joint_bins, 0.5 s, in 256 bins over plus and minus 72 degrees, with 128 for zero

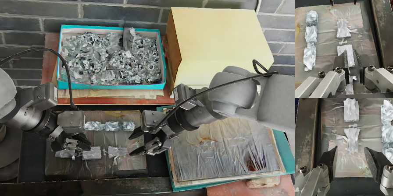R joints 13 67 -78 71 52 -17 -36, 496 82 58, -1 57 -82, 100 0 -1, 43. L joints -2 -39 59 -70 -32 0 60, 493 193 68, -1 -58 -82, -100 1 1, 10. Camera 150 205 866, 50 -18 -84, -10 -98 15

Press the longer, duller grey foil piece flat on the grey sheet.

136 116 129 143 129 123 126 197 122 141 126 128 126 122 141 175
